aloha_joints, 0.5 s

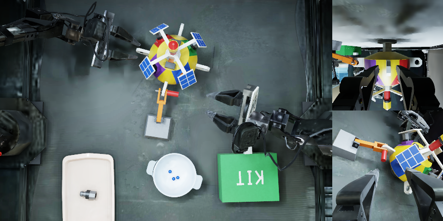R joints -2 -15 63 35 -31 -61, 72 -99 142, 31 88 -37, 83 -6 55, 40. L joints 60 24 35 84 -66 -32, 233 101 67, -22 -93 -29, 97 -23 0, 29. Camera -2 2 907, 8 1 -100, 0 -100 -1
[1.040, 0.419, 0.619, 1.466, -1.159, -0.558, 0.49, -0.033, -0.266, 1.098, 0.619, -0.542, -1.062, 0.67]

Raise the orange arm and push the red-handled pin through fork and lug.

[1.234, 0.175, 0.738, 1.670, -1.265, -0.693, 0.65, -0.033, -0.266, 1.098, 0.619, -0.542, -1.061, 0.68]
